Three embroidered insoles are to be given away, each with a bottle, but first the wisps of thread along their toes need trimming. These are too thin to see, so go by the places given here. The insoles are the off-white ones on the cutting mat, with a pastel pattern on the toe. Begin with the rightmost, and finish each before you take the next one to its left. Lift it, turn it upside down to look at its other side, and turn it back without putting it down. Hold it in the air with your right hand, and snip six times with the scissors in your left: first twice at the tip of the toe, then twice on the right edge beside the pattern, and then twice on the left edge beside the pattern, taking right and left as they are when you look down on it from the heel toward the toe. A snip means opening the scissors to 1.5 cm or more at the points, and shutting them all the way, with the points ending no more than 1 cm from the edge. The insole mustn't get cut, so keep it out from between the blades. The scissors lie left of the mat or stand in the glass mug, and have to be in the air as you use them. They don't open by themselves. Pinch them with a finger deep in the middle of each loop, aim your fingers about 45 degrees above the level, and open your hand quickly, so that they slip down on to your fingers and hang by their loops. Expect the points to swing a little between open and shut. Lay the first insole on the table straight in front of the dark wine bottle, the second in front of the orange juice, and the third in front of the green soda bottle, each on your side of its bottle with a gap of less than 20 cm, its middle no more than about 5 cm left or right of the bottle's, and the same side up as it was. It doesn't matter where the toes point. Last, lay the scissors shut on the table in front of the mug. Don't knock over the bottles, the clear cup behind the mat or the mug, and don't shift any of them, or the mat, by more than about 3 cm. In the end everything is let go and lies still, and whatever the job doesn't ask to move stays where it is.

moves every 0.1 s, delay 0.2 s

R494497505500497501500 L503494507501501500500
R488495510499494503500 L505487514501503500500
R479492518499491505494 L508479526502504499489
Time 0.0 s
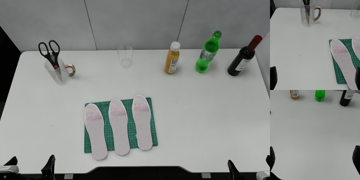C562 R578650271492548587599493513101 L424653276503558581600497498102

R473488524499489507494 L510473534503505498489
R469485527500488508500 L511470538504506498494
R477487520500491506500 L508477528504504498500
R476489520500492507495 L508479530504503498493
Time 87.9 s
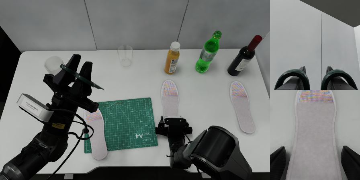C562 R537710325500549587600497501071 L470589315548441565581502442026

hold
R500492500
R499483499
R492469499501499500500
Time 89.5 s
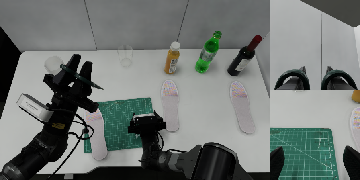C562 R504696325489541590599496514076 L470589315548441565581502442026

R459501481499495499500
R460502479499495499500
R461502477499495499500
R461502476499494499500
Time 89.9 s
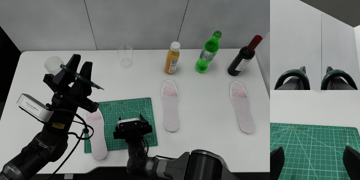C562 R491696320484541590598496519076 L470589315548441565581502442026

R463502475499494499500
R464502473499494500500
R464502472499495500500
R468502472499495499500
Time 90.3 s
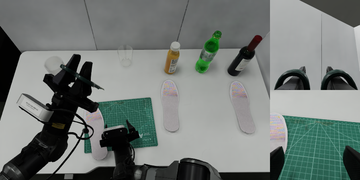C562 R477696313477542588596497526076 L470589315548441565581502442026

R473502474499495499500
R479502477499496499500
R483502481499497499500
R486502485
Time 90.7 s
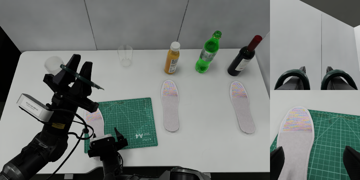C562 R467697305472542586595497532076 L470589315548441565581502442026

R490502488499498499500
R492501490
R493501490
R493501490499498500500
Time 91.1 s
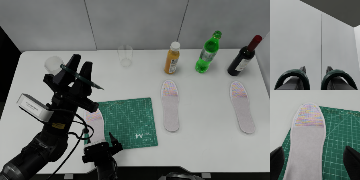C562 R463697302471543586594497533076 L470589315548441565581502442026

R493501490
R493501490
R493501491499498499500
R495501492
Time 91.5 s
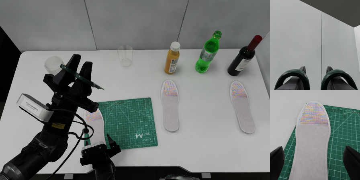C562 R461697300470543585594498534076 L470589315548441565581502442026

R497501495
R498501496
R499501496
R499501496
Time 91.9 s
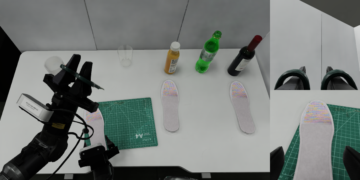C562 R460697299470543585594497535076 L470589315548441565581502442026

R499501496
R499501497
R499500498
hold
hold
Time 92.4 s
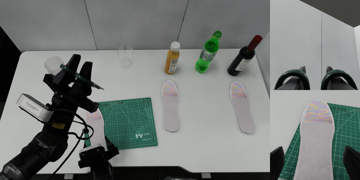C562 R460698298470544585594497535076 L470589315548441565581502442026

hold
R499509500500500501500
R499519499500499502500
R500527499
R499530499500499503500
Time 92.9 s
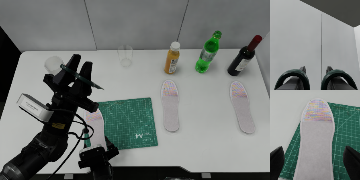C562 R460700298470544585594497535076 L470589315548441565581502442026

R500526498
R500522498
R500515499
R500511499
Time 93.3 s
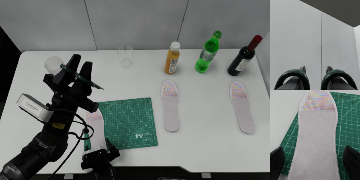C562 R460707298469543585594499535076 L470589315548441565581502442026

R500506499
R499504499
R500504499
R500504499
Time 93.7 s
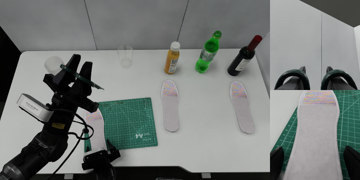C562 R460710298469542585594499535076 L470589315548441565581502442026

R500504499
R500504499500499500460
R500504499500499500460
R501504500500499499460
R501504499499499499460
